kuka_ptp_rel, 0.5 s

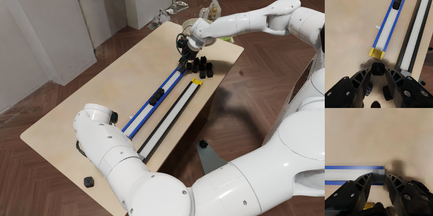R joints -17 -44 -4 -68 110 44 -26, 571 -283 40, 37 3 -93, 7 -100 0, 33. L joints 21 -34 -7 -74 -26 34 -58, 494 289 87, 14 -28 -95, -90 -44 -1, 31. Camera 117 498 799, 37 -50 -78, -80 -60 0

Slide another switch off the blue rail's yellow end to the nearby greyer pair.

R: GRIP(18.7)
L: PTP_REL {A1 8.86, A2 8.38, A3 -7.91, A4 -10.83, A5 -15.28, A6 15.04, A7 18.79}
L: GRIP(0.0)
